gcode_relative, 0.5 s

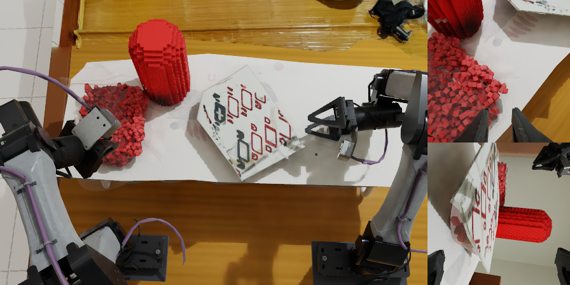R 299 -161 95, -9 98 -15, -7 14 99, 89. L 210 287 173, 44 -47 -77, -72 -69 1, 19. Camera -47 50 933, 33 2 -94, 4 -100 -1

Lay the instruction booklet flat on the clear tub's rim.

T1 G91 G1 X3.0 Y-13.5 Z5.6 A0.3 B-0.1 C-2.6 S89.5
